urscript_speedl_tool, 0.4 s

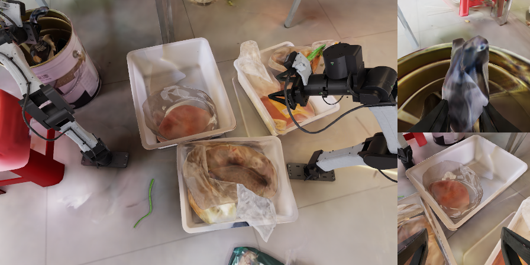R 238 593 404, -73 59 35, 43 0 90, 74. L -609 662 714, 5 46 89, 100 4 -8, 31. Camera 1020, 1 92 40, 100 -1 0

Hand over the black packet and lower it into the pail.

speedl(in_tool([0.000, 0.000, 0.000, 0.00, 0.00, 0.00]), a=5) # right
rq_move(64) # right
speedl(in_tool([-0.005, 0.002, -0.001, -0.02, -0.02, -0.03]), a=5) # left
rq_move(48) # left
